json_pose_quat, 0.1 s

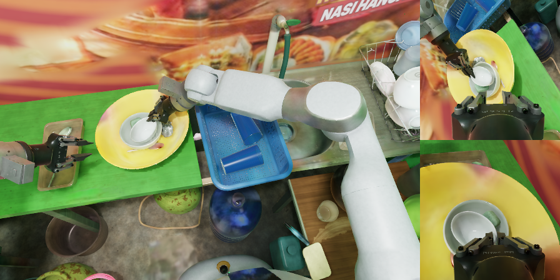R 614 202 189, 18 64 -75, 98 -21 5, 8. L 457 340 336, 38 -49 -78, -74 34 -58, 30. Camera 103 66 1034, 43 -7 -90, -15 -99 0
{"right": {"position": [0.614, 0.202, 0.189], "rotation": [0.202, -0.723, -0.593, -0.291], "gripper": 0.008}, "left": {"position": [0.457, 0.340, 0.336], "rotation": [0.047, -0.471, 0.818, -0.325], "gripper": 0.030}}

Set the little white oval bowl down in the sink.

{"right": {"position": [0.599, 0.183, 0.233], "rotation": [0.205, -0.722, -0.592, -0.294], "gripper": 0.000}, "left": {"position": [0.457, 0.339, 0.336], "gripper": 0.031}}
